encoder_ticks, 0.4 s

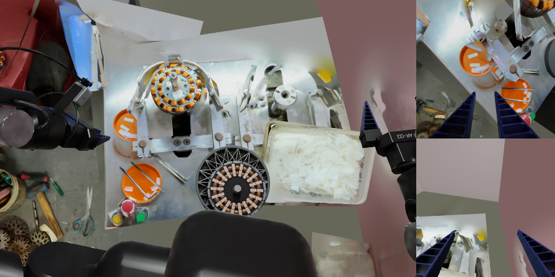R joints 4 -37 -29 -138 -59 57 -94, 438 -309 279, 92 27 -27, 28 -96 1, 103. L joints -37 109 -60 -118 123 33 108, 303 308 104, 25 -43 -87, -39 -87 32, 33. Camera 136 16 1036, 21 4 -98, 17 -98 0
2090,1625,1714,483,1378,2701,973,103,1632,3284,1371,711,3453,2419,3279,33

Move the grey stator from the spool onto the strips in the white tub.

1971,1571,1822,512,1230,2797,866,103,1632,3284,1371,711,3453,2419,3279,32
